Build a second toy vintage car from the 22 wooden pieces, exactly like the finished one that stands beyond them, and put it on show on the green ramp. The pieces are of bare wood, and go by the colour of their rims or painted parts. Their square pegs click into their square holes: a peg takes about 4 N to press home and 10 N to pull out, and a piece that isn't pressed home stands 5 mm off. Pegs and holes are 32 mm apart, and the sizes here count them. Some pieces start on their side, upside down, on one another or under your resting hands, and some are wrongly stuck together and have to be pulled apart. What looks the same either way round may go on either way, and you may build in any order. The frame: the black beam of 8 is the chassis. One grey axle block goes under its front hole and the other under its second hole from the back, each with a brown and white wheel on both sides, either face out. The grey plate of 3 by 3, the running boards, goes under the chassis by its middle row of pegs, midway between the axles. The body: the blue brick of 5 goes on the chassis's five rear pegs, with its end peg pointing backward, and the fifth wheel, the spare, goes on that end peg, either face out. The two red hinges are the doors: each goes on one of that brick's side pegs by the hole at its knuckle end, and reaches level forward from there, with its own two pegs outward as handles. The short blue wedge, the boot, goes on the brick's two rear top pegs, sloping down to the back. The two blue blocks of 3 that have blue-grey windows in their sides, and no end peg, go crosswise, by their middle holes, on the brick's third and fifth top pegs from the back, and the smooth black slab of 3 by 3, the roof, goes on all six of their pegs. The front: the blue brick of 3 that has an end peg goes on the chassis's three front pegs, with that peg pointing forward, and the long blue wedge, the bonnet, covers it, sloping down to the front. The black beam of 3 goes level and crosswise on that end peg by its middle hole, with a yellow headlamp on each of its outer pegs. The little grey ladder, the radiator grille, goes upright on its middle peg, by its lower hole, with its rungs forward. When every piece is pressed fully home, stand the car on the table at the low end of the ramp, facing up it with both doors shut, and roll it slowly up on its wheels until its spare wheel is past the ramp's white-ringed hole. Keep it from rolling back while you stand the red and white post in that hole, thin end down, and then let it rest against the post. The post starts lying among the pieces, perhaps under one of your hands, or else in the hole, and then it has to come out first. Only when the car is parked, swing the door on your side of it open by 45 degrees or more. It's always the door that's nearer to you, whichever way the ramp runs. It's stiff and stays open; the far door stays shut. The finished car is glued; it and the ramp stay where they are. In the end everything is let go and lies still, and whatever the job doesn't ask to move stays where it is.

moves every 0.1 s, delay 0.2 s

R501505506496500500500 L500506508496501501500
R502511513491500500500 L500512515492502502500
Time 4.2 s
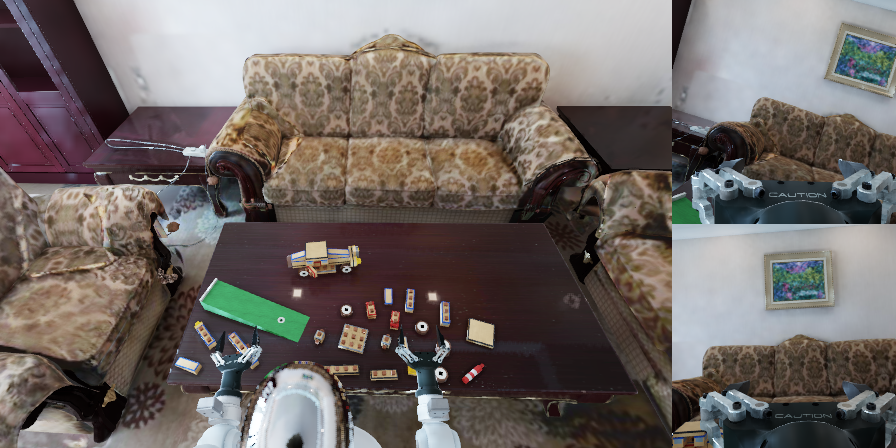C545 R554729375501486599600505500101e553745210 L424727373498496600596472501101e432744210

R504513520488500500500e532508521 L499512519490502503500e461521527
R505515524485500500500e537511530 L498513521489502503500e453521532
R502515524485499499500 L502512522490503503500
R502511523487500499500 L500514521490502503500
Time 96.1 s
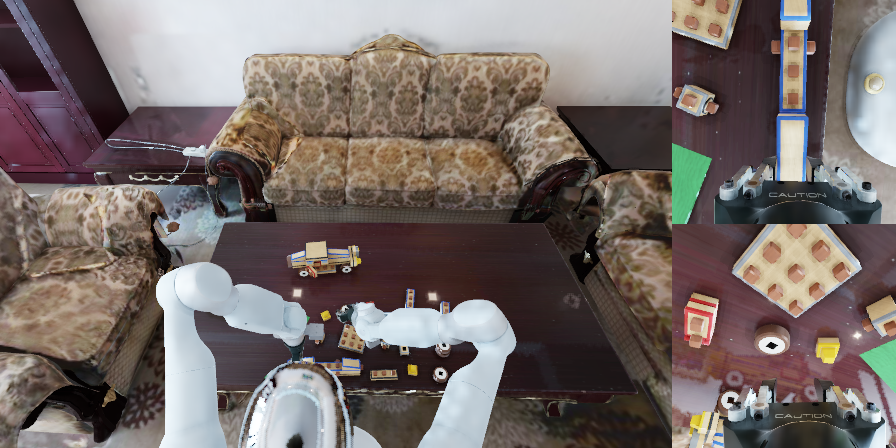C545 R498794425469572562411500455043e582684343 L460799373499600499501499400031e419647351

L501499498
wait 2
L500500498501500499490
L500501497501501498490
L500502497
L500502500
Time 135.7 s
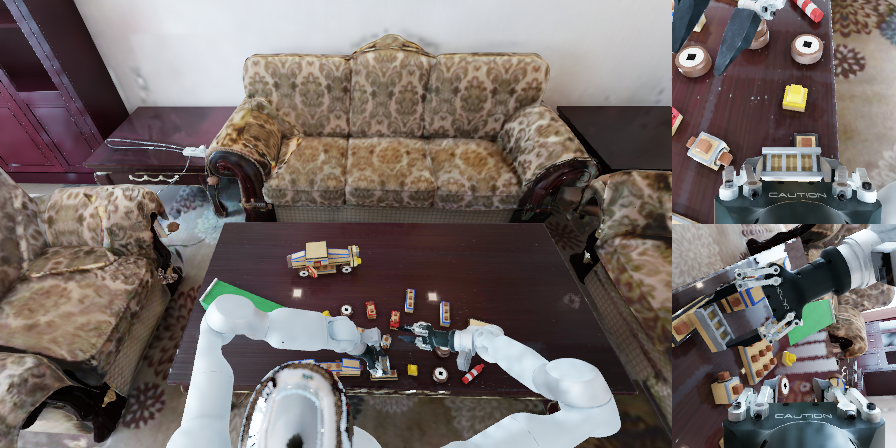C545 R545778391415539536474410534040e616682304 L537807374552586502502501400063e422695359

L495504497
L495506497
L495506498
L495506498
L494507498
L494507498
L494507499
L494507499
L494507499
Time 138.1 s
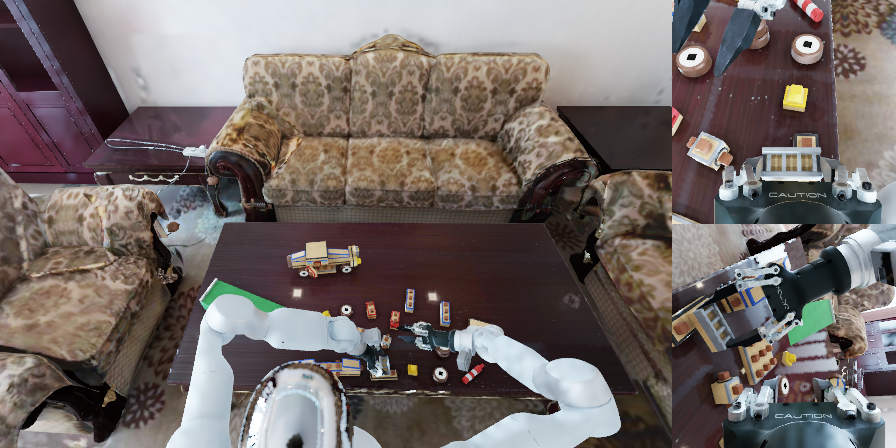C545 R545778391415539536474410534040e616682304 L537807374552586502502501400063e422695359

L495505497
L495506497
L494507497
L494507497
L494507497
L494507498
L494507498
L494507498
L494508499
L494508499
L494508499
L495507499
L495507499
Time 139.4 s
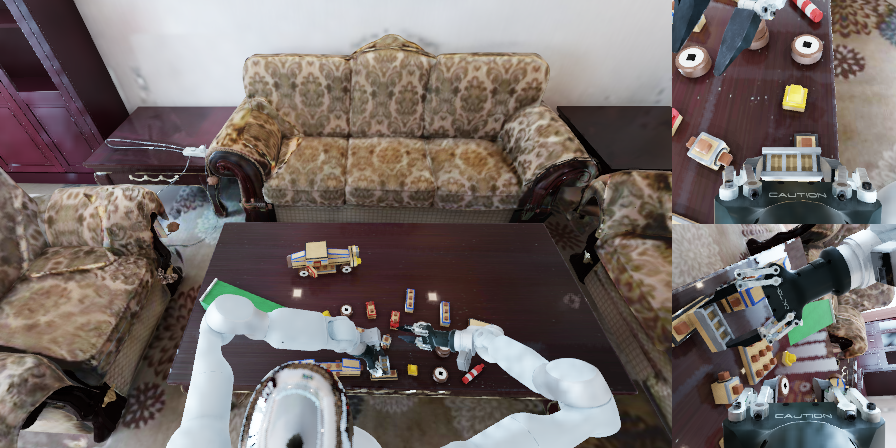C545 R545778391415539536474410534040e616682304 L537807374552585501502500400063e422695359

L495506499
L496505499
L496505498
L496504498
L496504498
L496504497
L496504497
L496504497
L496504497
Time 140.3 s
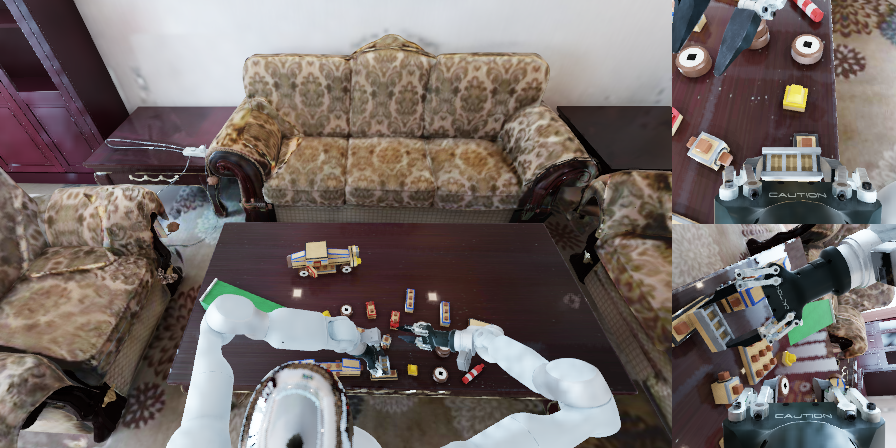C545 R545778391415539536474410534040e616682304 L537807374552585502502501400063e422695359

L495505497
L495505496
L495505496
L494506497
L494506497
L494506498
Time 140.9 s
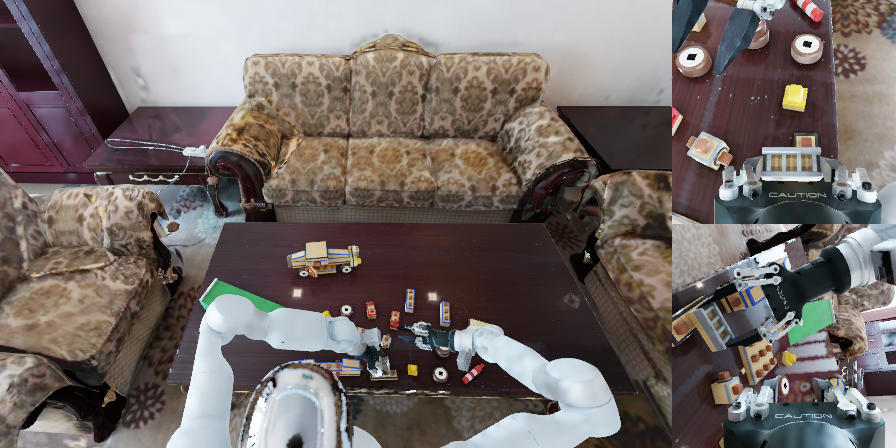C545 R545778391415539536474410534040e616682304 L537807373552586502502501400063e422695359

L494507498
L494509498
L494509499e498508499
L494509499e498507499
L494508499
L494507499
L494506499
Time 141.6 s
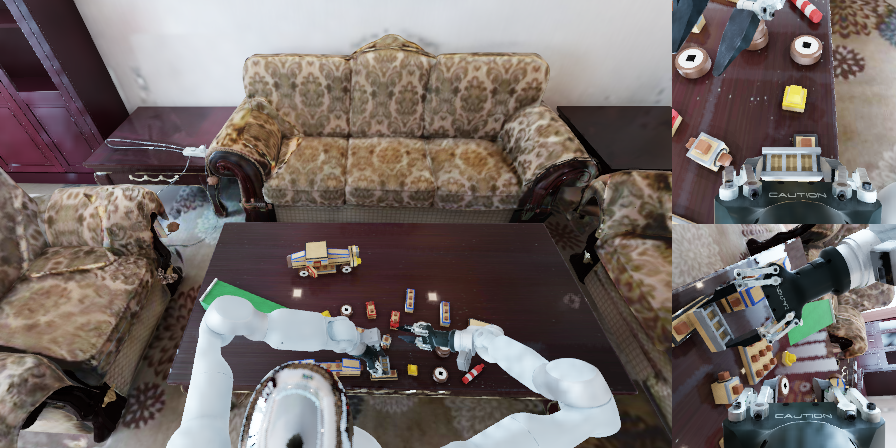C545 R545778391415539536474410534040e616682304 L537807373552585501502501400063e421696358

L494506500
L495506499
L495505499
L495505499
L495505499
L496506499
L496506498
L500500500500500500490
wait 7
L499499499
L498497499
L497497498500500499490
L497498498
L499498499
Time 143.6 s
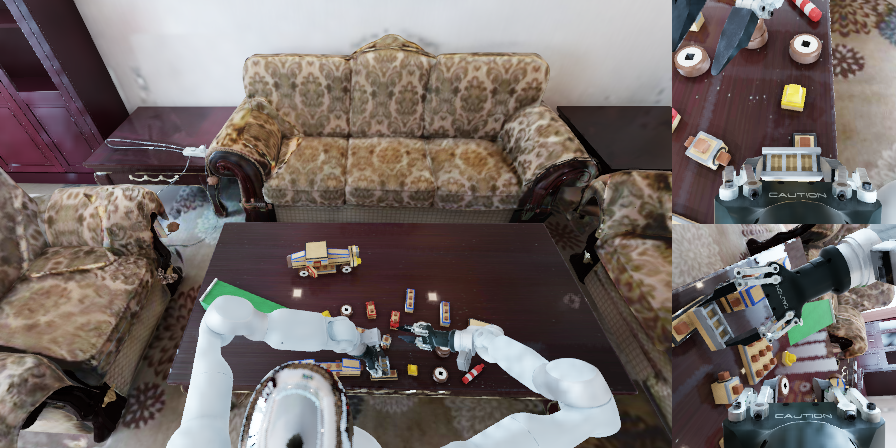C545 R545778391415539536474410534040e616682304 L536807373552585501502500400063e421696358

L501497499
L501498500
L501498501
L501498501
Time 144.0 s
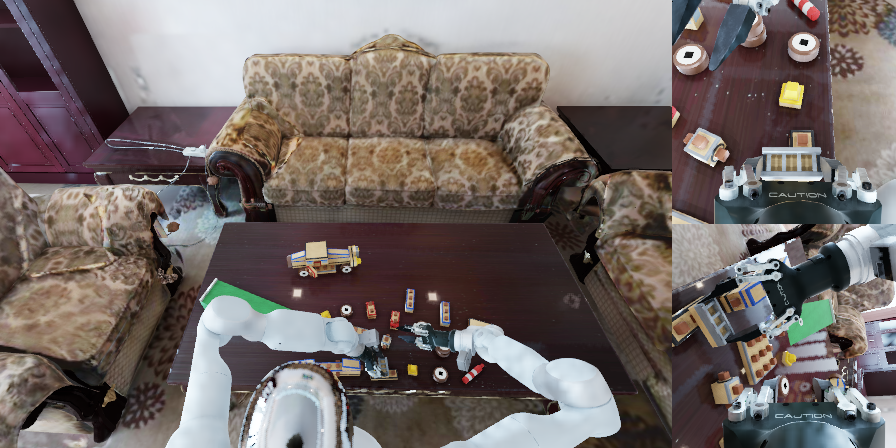C545 R545778391415539536474410534040e616682304 L535807372552585501502500400063e420696358

L501498501
L501498501
L501498501
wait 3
L500501500
L500501500501499500490
L500502500
L500502498
L500503499
L500504500
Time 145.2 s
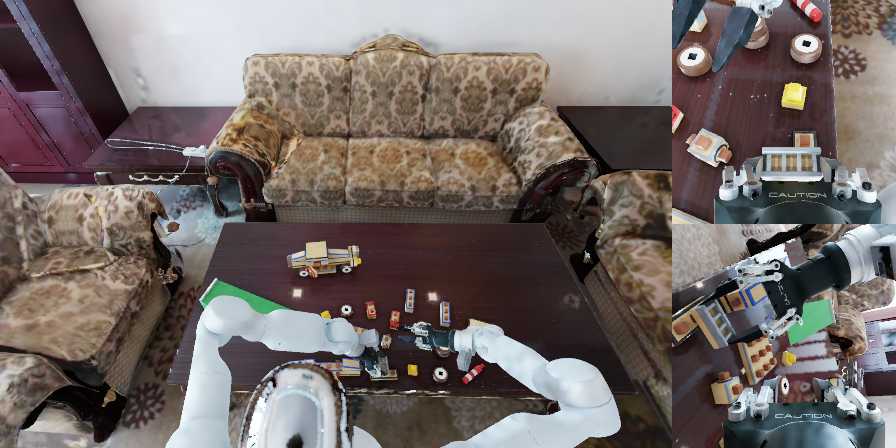C545 R545778391415538536474410534040e616682304 L536807373553585503503502400063e420696358

L500504500e504497501
L500505501e505497501
L499504501
L500501501
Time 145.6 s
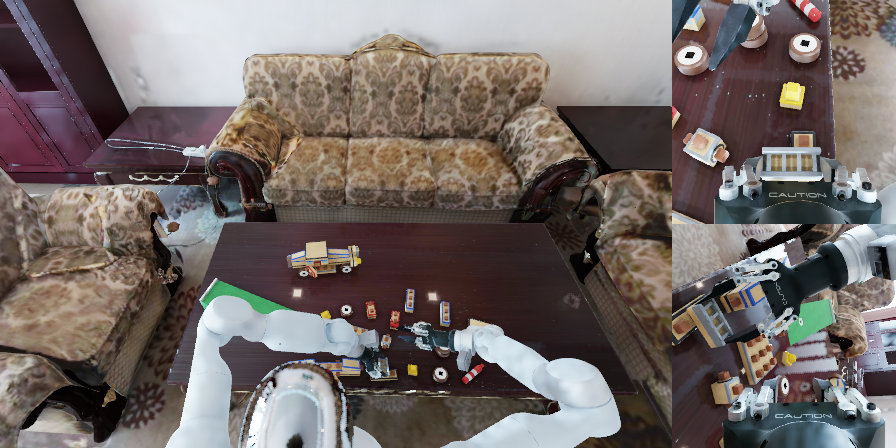C545 R545778391415538536474410534040e616682304 L536808372553585502503501400063e420696358

L500501501
hold
L499503500
L498506500
L498506500500500501490
L496508499
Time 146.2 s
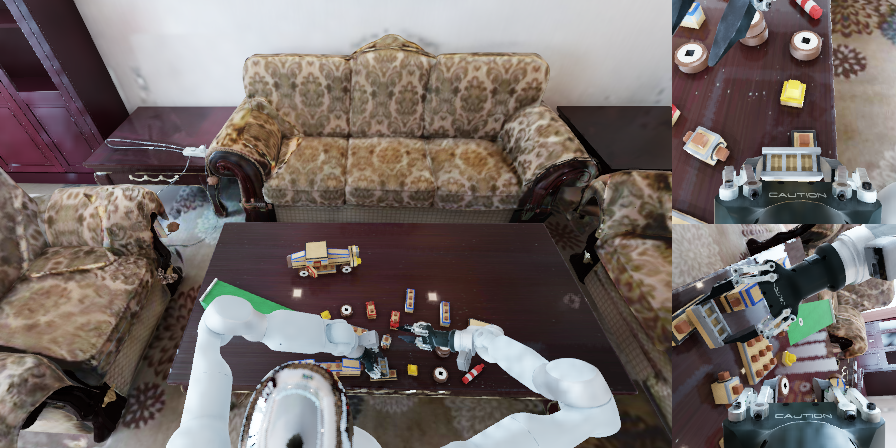C545 R545778391415538536474410534040e616682304 L536809373553585503503501400063e421696358

L496509499
L496508499
L496506499
L496505499
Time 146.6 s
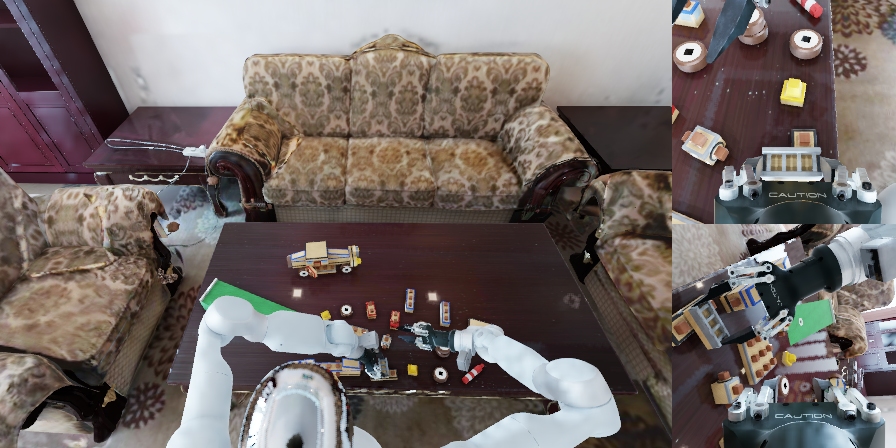C545 R545778391415538536474410534040e616682304 L536810373553585503503501400063e421697358

L496505499
L496505499
L496505499
L496505499
L496505499
L498503500
L500501501
L500501501500500500514
L499501500500500500513
L499502500500500500511
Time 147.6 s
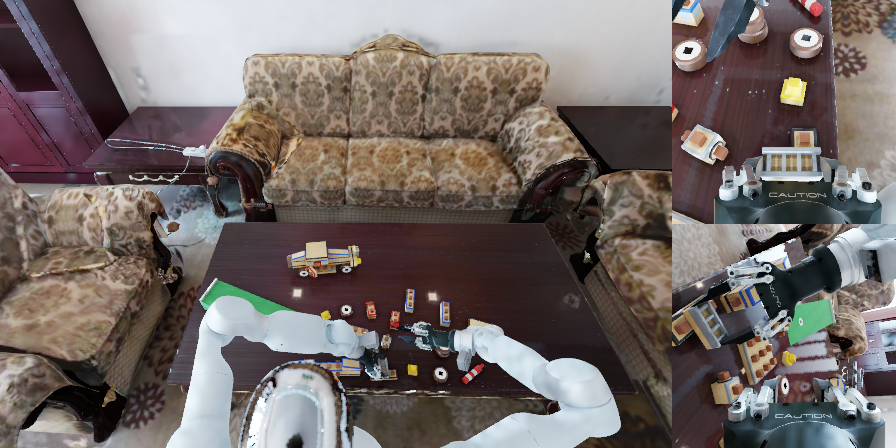C545 R545778391415538536474410534040e616682304 L536810373553585502503501400063e421697358

L499502500
L499502500
hold
hold
